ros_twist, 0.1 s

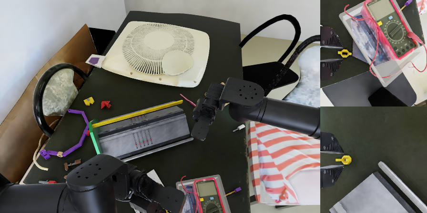R 523 -160 58, 22 -15 -96, 56 83 0, 24. L 208 56 85, -14 -31 -94, -85 53 -6, 22. Camera 142 78 750, 57 -8 -82, -13 -99 0

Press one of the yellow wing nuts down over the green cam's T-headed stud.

right_twist: {linear: {x: 0.000, y: -0.008, z: -0.002}, angular: {x: -0.03, y: 0.01, z: 0.01}}
right_gripper: {position: 0.024}
left_twist: {linear: {x: 0.011, y: -0.010, z: -0.033}, angular: {x: 0.06, y: -0.04, z: -0.06}}
left_gripper: {position: 0.023}
